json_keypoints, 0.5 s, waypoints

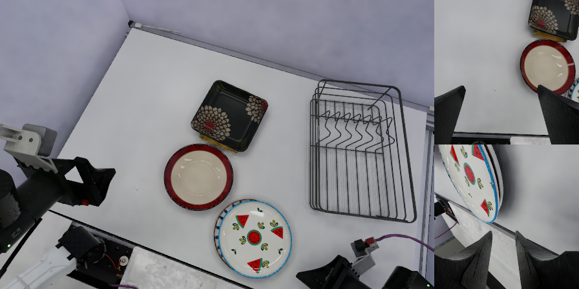R 131 -244 72, 26 66 -70, -18 -68 -71, 28. L 189 282 279, 85 1 -52, 10 -98 15, 92. Camera 155 -5 774, 31 11 -94, 33 -94 0
{"right": {"points": [99.6, -322.8, 156.8, 135.3, -227.3, 89.2, 126.5, -259.9, 55.4]}, "left": {"points": [86.2, 281.3, 341.6, 194.4, 226.8, 287.8, 183.1, 337.3, 270.7]}}

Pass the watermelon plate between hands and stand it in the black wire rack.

{"right": {"points": [116.9, -282.7, 120.0, 156.6, -185.8, 56.7, 146.5, -216.3, 21.7]}}
